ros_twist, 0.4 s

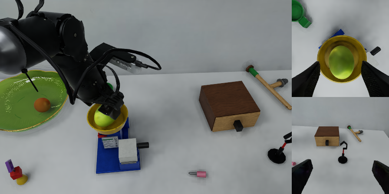R 165 -289 146, 96 2 -29, 3 -100 3, 100. L 367 119 142, 19 -15 -97, -59 -81 0, 66. Camera 8 25 540, 69 0 -72, -3 -100 -3

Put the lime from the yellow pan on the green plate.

right_twist: {linear: {x: 0.000, y: 0.000, z: 0.000}, angular: {x: 0.00, y: 0.00, z: 0.00}}
right_gripper: {position: 0.100}
left_twist: {linear: {x: 0.003, y: -0.003, z: -0.027}, angular: {x: 0.00, y: 0.00, z: 0.00}}
left_gripper: {position: 0.066}
